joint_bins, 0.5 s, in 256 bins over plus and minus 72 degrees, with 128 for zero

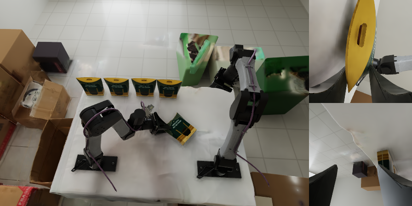R joints -6 117 114 -82 -7 112, 427 -299 160, 11 11 -99, -88 47 -4, 64. L joints -48 109 26 62 24 -83, 190 -50 47, 28 -90 -33, 12 -30 95, 33. Camera -197 -6 959, 51 3 -86, 5 -100 -1

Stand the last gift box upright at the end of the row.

126 126 125 129 128 128 189 128 124 128 125 129 128 82
